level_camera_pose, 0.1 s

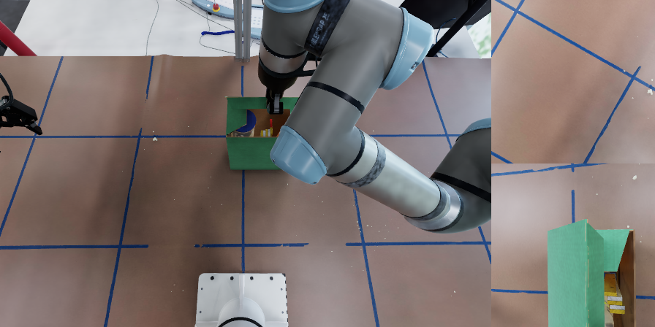R 63 453 331, 1 98 20, 0 20 -98, 25. L -503 470 230, 0 100 1, 87 0 50, 88. Camera 796, 1 94 35, 100 -1 0
R516613333501598520500520402025 L374617308500600501587500550088

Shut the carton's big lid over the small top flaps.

R516621325500589545500545411024 L374617308500600500587500550087
